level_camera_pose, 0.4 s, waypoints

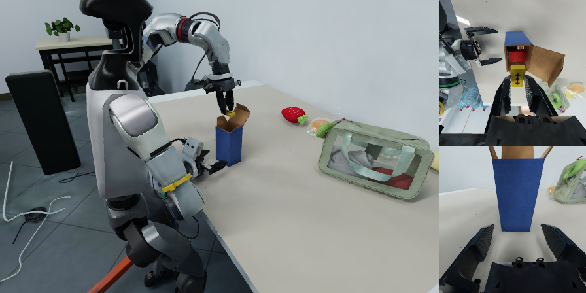R -14 446 699, 73 6 68, 68 -1 -73, 81. L 23 301 736, 19 98 -12, 75 -6 65, 20. Camera 483, 0 50 86, 100 0 0
R497611425573506568568499427081 L506575434519598488575494565020

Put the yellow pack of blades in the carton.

R497611425573506568568499427082 L507584434514597483576501565000
